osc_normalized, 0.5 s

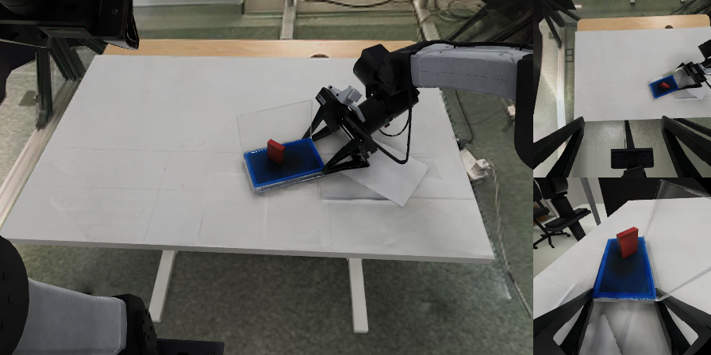R 373 71 17, -41 80 -45, 91 40 -11, 85. L 278 351 314, 49 -1 -87, -3 -100 0, 98. Camera -80 126 546, 59 6 -80, 6 -100 -3

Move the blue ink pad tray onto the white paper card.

[0.002, 0.000, 0.169, -0.006, -0.003, 0.009, -0.60, 0.000, 0.000, 0.000, 0.000, 0.000, 0.000, -1.00]
